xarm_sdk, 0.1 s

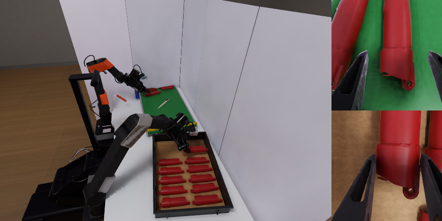R 480 -187 54, 57 -7 -82, -12 -99 0, 40. L 340 424 93, 74 21 -64, 28 -96 0, 59. Camera 220 -787 781, 17 79 -59, 98 -22 0
right.set_servo_cartesian([479.7, -187.4, 54.3, -179.9, -34.7, -6.9])
right.set_gripper_position(361)
left.set_servo_cartesian([339.8, 423.7, 93.4, 179.9, -50.2, 16.4])
left.set_gripper_position(536)

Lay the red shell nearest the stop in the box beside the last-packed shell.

right.set_servo_cartesian([478.8, -188.2, 48.0, -179.9, -34.8, -6.5])
right.set_gripper_position(0)
left.set_servo_cartesian([340.6, 423.4, 84.8, 179.8, -50.5, 16.4])
